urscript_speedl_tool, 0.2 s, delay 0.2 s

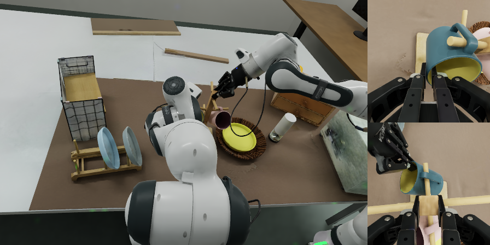R 254 655 770, -53 85 2, 4 0 100, 26. L 156 774 728, 28 85 44, 95 -31 1, 11. Camera 966, 14 74 66, 98 -18 0

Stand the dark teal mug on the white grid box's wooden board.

speedl(in_tool([-0.002, -0.001, 0.003, 0.00, 0.00, 0.00]), a=5) # right
rq_move(255) # right
speedl(in_tool([0.007, -0.022, -0.013, -0.01, 0.01, -0.02]), a=5) # left
rq_move(254) # left
